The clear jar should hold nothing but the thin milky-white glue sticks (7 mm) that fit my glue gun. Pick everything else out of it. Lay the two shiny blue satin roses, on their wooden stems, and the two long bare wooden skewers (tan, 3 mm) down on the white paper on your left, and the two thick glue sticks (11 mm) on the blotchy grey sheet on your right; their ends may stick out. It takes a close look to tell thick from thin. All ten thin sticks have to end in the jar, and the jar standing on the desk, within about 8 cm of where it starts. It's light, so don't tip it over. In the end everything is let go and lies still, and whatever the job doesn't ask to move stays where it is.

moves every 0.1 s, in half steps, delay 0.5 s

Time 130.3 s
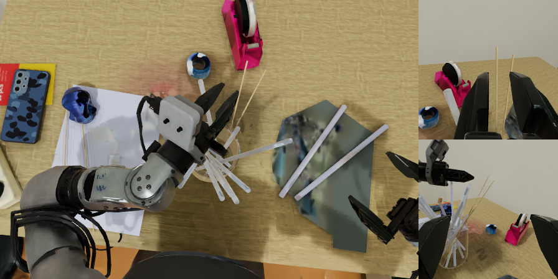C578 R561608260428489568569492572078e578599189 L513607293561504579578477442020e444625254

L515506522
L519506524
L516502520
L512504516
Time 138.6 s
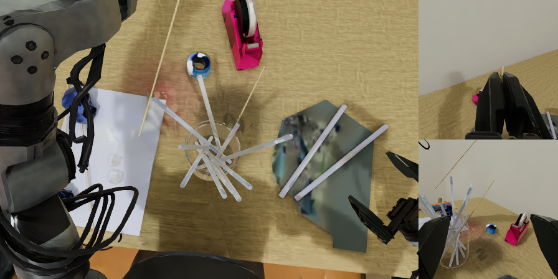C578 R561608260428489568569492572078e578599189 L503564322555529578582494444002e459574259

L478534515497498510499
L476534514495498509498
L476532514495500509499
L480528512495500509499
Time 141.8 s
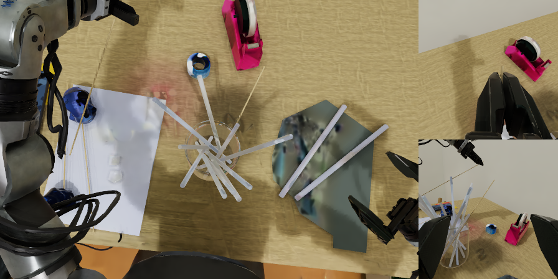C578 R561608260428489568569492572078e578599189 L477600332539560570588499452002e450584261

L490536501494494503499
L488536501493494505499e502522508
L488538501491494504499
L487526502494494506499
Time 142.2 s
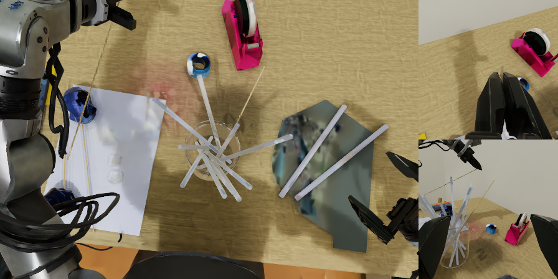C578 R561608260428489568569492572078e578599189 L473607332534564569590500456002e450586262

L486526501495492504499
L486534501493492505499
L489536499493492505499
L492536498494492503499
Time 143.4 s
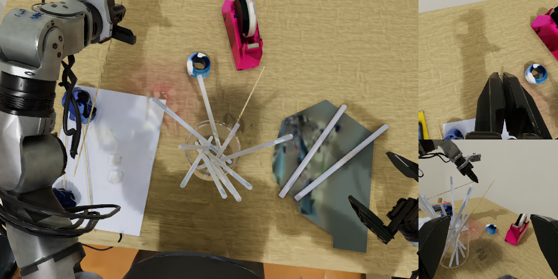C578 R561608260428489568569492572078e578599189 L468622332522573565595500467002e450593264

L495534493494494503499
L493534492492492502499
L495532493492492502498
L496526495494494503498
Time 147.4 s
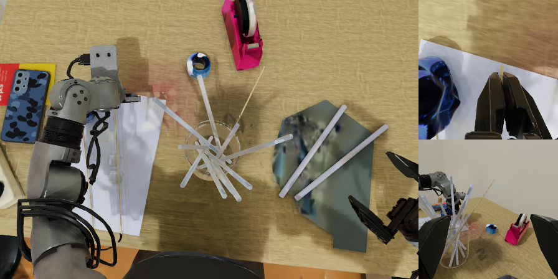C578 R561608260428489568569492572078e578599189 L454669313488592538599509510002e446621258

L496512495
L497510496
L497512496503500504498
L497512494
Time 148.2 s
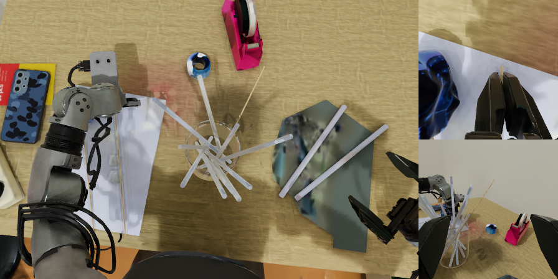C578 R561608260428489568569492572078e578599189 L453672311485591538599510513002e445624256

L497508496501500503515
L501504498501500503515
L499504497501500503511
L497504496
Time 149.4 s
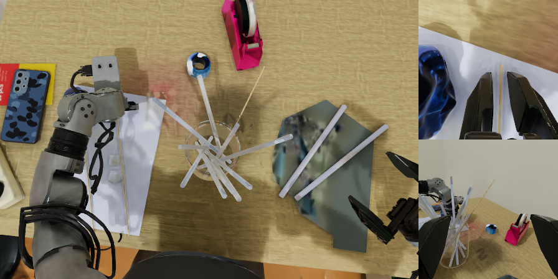C578 R561608260428489568569492572078e578599189 L453674311484591539598511515015e445626255

L503480490
L510470490
L516462495503502495500
L516462495503502495500
L514470496503502495500
L515472506506504494500e509508500
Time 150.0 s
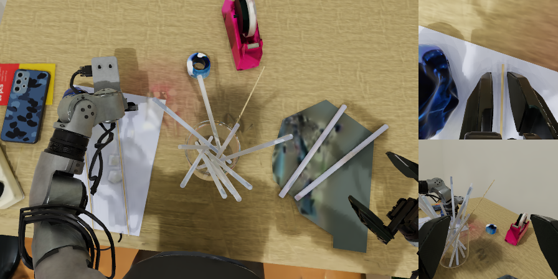C578 R561608260427489568569492572078e578599189 L452674310482590539598514515015e445626254

L515472515510504494500e512506504
L513468523512506495500
L506466526513506498500
L513466527514508496500
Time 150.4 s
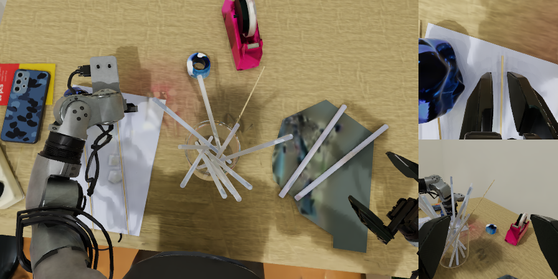C578 R561608260427489568569492572078e578599189 L453669308481590539598514514015e444626254

L513468527514508496500
L513472523513506498500
L514470521511506497500
L516468520512508495500
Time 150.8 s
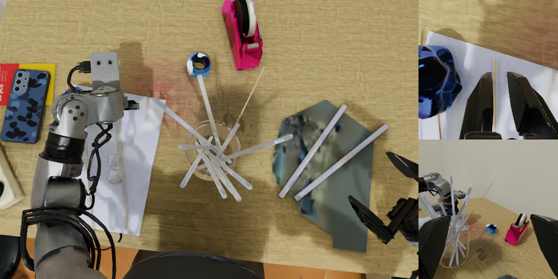C578 R561608260427489568569492572078e578599189 L455665310485589543599511512015e445627254

L518464521515510494500
L516464520514510496500
L518464521515508494500
L518464521515508494500e508496507
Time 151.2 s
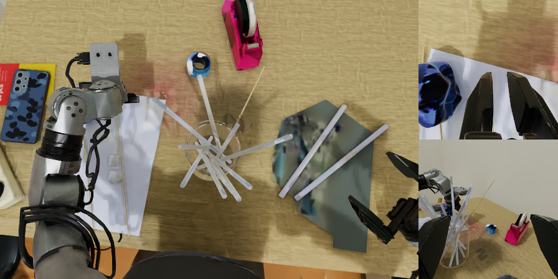C578 R561608260427489568569492572078e578599189 L456661313487586549599510509015e445625255

L516466520514508496500
L517462518515508494500
L518460517513508493500
L519460515513508493500
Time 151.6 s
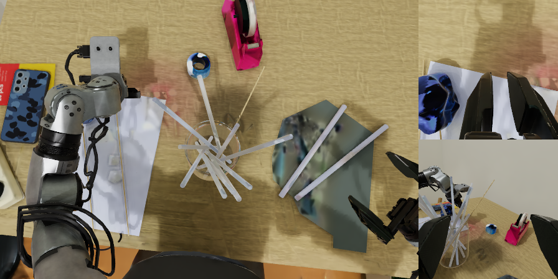C578 R561608260427489568569492572078e578599189 L458657316491583555600507505015e444624255

L519460515513508493500
L521460516513508493500
L521458516513508493500
L519458515513508493500
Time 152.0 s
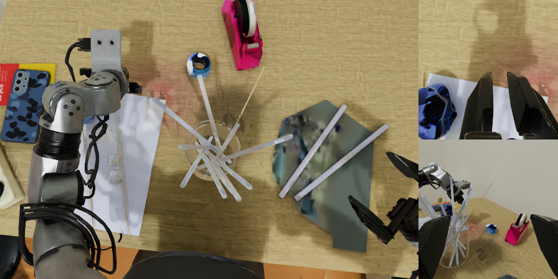C578 R561608260427489568569492572078e578599189 L460652319495580560600505501015e445623256

L514468512512506495500
L515466510512506495500
L519462510512506495500
L519458510513508493500
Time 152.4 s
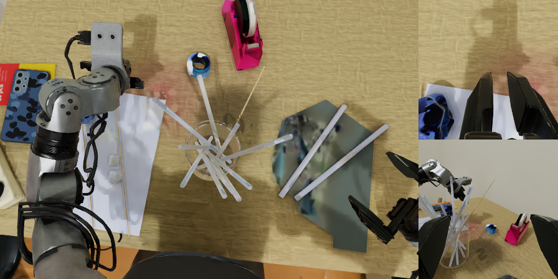C578 R561608260427489568569492572078e578599189 L463647321500576565600503497015e445622257

L522458510513508493500
L522460510513508493500
L524458511514508491500
L525458509512510491500
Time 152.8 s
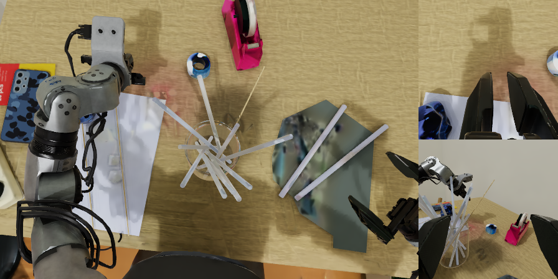C578 R561608260427489568569492572078e578599189 L465643322503572569600502493015e445621257

L520460509511508492500
L520458509511506492500
L522460505510506494500
L525458504513508493500
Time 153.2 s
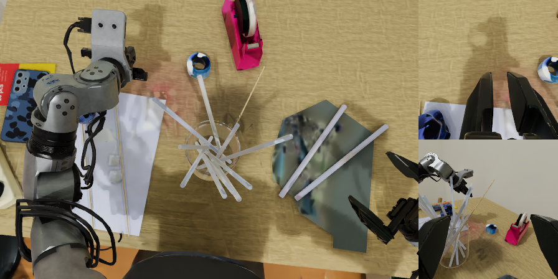C578 R561608260427489568569492572078e578599189 L467638323507568573599500490015e445620258

L528460504513510493500
L528460504512510491500
L528456504512508491500
L527456505511508492500
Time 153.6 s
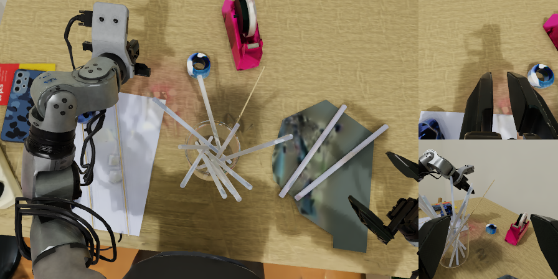C578 R561608260427489568569492572078e578599189 L470633324512564576599498486015e445619259

L528456504511508492500
L529460502511510492500
L530464498511510492500
L533460497512510491500
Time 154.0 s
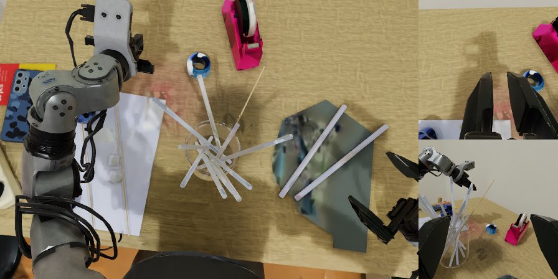C578 R561608260427489568569492572078e578599189 L473628325516560579598498482015e446618259

L532460499512508491500
L532458499512508491500
L530458498511508492500
L530458498511510492500
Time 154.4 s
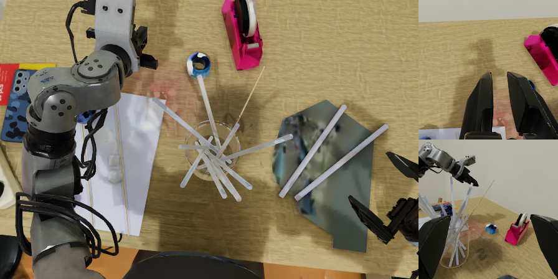C578 R561608260427489568569492572078e578599189 L476623325520555581598497478015e446616260

L531460497511510492500
L532464495511510492500
L534464491511508492500
L534464491511508492500
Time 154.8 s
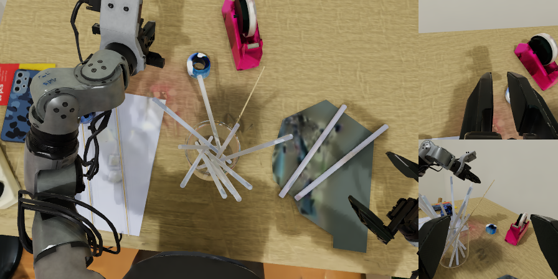C578 R561608260427489568569492572078e578599189 L480618325524550583597496474015e447616261

L535464489511508492500
L533464490511508492500
L533464489511510492500
L533464489512510491500
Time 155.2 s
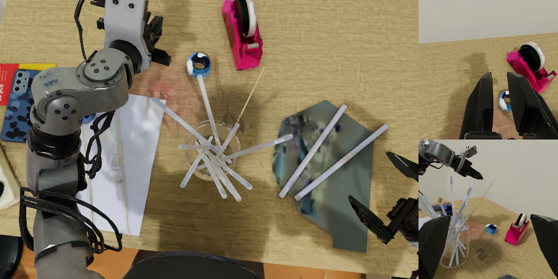C578 R561608260427489568569492572078e578599189 L484613325529545585595495470015e449615262

L533464489511510492500
L534468487511508492505
L534472484511508492505
L536474481511508492500
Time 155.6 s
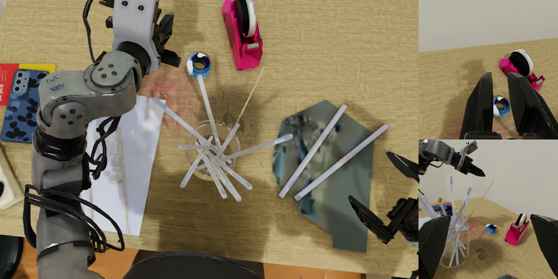C578 R561608260427489568569492572078e578599189 L489609324533539586594495467015e450615262

L533476481510508494500
L534478480510508494500
L532480479508508493500
L534478480509508491500
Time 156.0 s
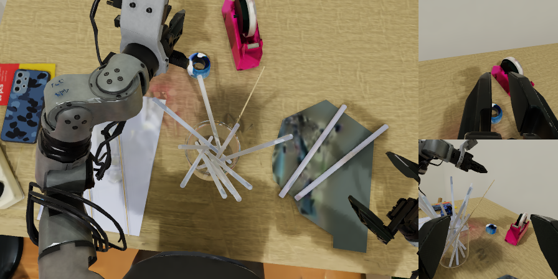C578 R561608260427489568569492572078e578599189 L493605322537533587592494462018e452615263

L532478479508508493500
L531482476508508493500
L528486474507508495500
L529490472507508495500
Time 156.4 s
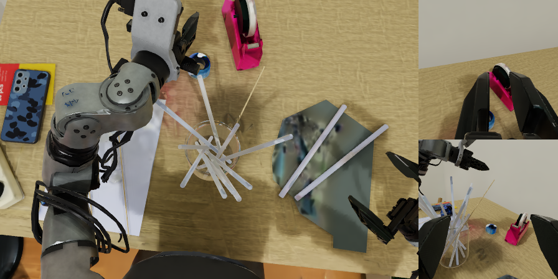C578 R561608260427489568569492572078e578599189 L498602319541527587591495459019e453616263

L530490471507508495500
L530490471508508493500
L530488471508508493500
L529488472507508495500
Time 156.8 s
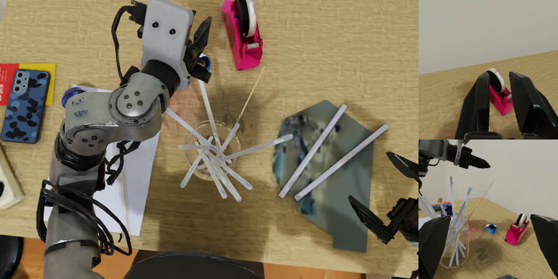C578 R561608260427489568569492572078e578599189 L502600316544522587589494456019e455617263

L526488473507506495500
L522494471505506496500
L521498470505506496500
L520500468503506495500
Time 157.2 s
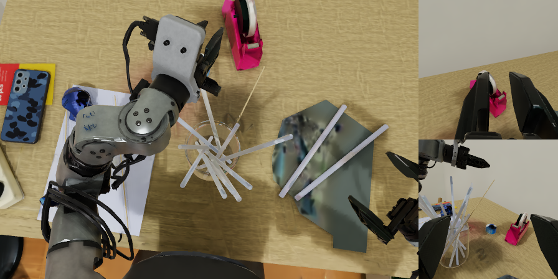C578 R561608260427489568569492572078e578599189 L507599311548517586588495452019e457620262

L521502466503508495500
L521502466503508495500
L519502465502508496500
L521502466502508496500
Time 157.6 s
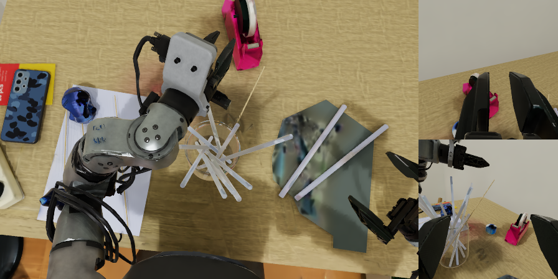C578 R561608260427489568569492572078e578599189 L510598307551513585586495449019e459622262

L521502466502508496500
L515502476502506496500
L512506482499504497500
L509510484496504498500
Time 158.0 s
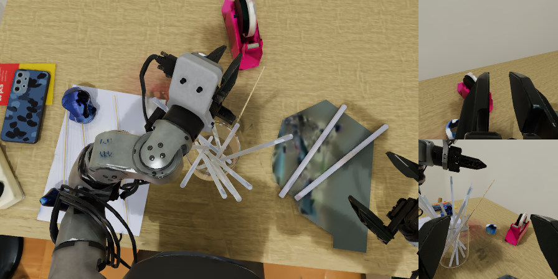C578 R561608260427489568569492572078e578599189 L513599302553511584585495447019e460624261

L511514483
L511512483496504500500e515512492
L511512483496504500500
L508510486
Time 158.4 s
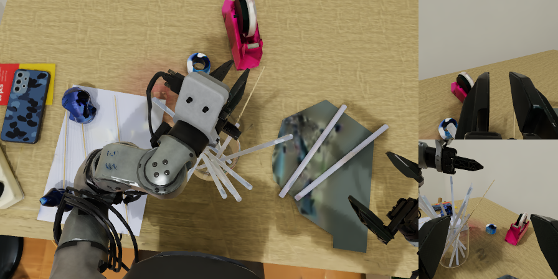C578 R561608260427489568569492572078e578599189 L515600297556509582583495444019e461626260

L507510488496502500500
L509508487
L509510487496504500500
L509510487
